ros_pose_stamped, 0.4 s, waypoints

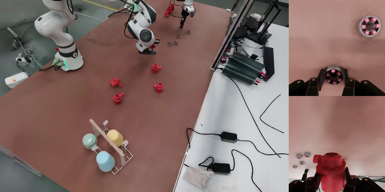R 468 -150 153, -20 73 -66, -94 -33 -8, 50. L 554 475 21, 1 0 -100, 4 -100 0, 36. Camera 853 -1126 859, -22 56 -80, 89 44 6
right_pose: {position: {x: 0.4676, y: -0.1503, z: 0.1525}, orientation: {x: -0.751, y: 0.515, z: 0.316, w: 0.267}}
right_gripper: {position: 0.0496}
left_pose: {position: {x: 0.5542, y: 0.4747, z: 0.0210}, orientation: {x: 1.000, y: 0.018, z: 0.003, w: 0.002}}
left_gripper: {position: 0.0356}

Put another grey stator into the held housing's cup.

right_pose: {position: {x: 0.4713, y: -0.0702, z: 0.1572}, orientation: {x: -0.679, y: 0.505, z: 0.401, w: 0.350}}
right_gripper: {position: 0.0102}
left_pose: {position: {x: 0.5507, y: 0.4749, z: 0.0241}, orientation: {x: 1.000, y: 0.018, z: 0.002, w: 0.002}}
left_gripper: {position: 0.0000}
